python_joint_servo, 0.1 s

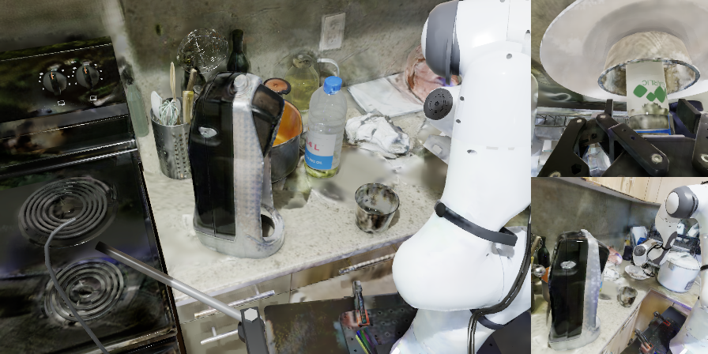R joints -1 26 -29 -123 -109 160 144, 534 -356 73, 31 -71 -63, 91 41 -1, 78. Camera -357 369 888, 71 -10 -70, -14 -99 1
arm.servo_j([-0.019, 0.454, -0.515, -2.155, -1.901, 2.787, 2.515])
arm.gripper.move(0.078)

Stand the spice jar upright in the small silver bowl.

arm.servo_j([0.014, 0.364, -0.533, -2.213, -1.838, 2.764, 2.423])
